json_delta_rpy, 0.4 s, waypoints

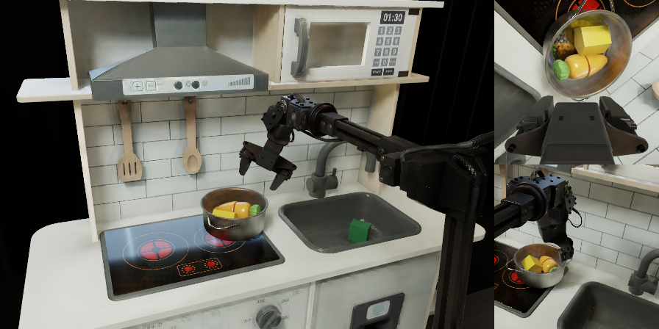R 399 21 166, 44 9 -89, 58 73 36, 50. Camera -198 337 466, 83 -40 -39, -42 -91 3

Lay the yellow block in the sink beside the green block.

{"arm": {"position": {"x": 7.8, "y": 47.2, "z": -8.0}, "rotation": {"roll": -0.5, "pitch": 3.2, "yaw": 3.1}, "grip": 1.00}}
